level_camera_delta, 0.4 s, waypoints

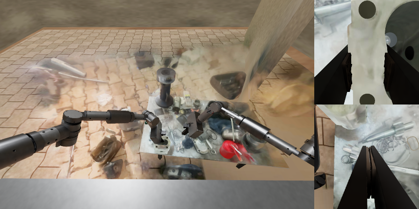R 182 782 441, -41 91 0, 8 4 100, 0. L 31 855 436, 33 94 -3, -7 -1 -100, 24. Base. Camera 919, 0 74 67, 100 0 0

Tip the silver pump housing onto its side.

R493518503 L500484508504500499476 B500500500
